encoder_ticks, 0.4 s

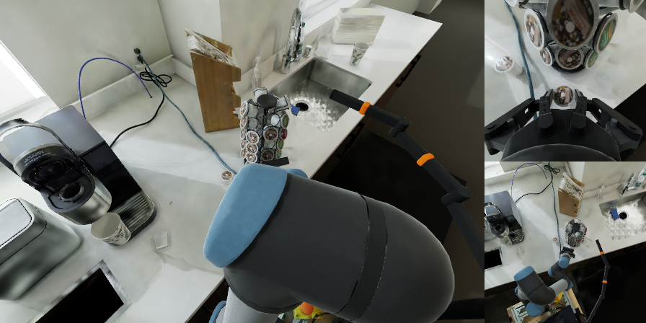R joints -256 -73 138 -180 -73 -32, 320 -415 53, 39 -32 -87, -64 -77 0, 46. Camera 151 1 817, 33 -47 -82, -81 -58 0
-860,1222,3617,-6,1218,1686,46

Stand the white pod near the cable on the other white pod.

-835,1127,3586,152,1255,1597,6
